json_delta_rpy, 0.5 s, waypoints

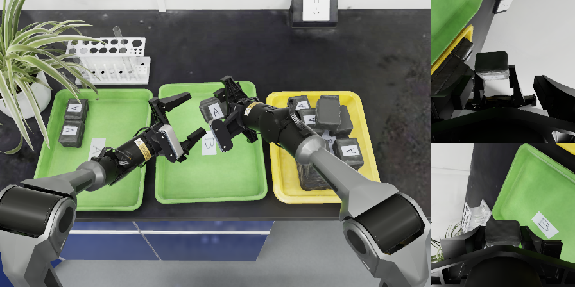R 468 -3 175, 61 46 -64, -50 -40 -77, 53. L 435 73 182, 66 -75 -8, 47 33 82, 84. Camera -25 6 896, 48 1 -88, 2 -100 -1

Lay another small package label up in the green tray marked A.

{"right": {"position": {"x": 2.6, "y": 5.2, "z": 24.8}, "rotation": {"roll": 2.0, "pitch": -3.4, "yaw": -0.1}, "grip": 0.14}, "left": {"position": {"x": 3.9, "y": 1.0, "z": 4.4}, "rotation": {"roll": -2.2, "pitch": -0.6, "yaw": 0.7}, "grip": 1.00}}
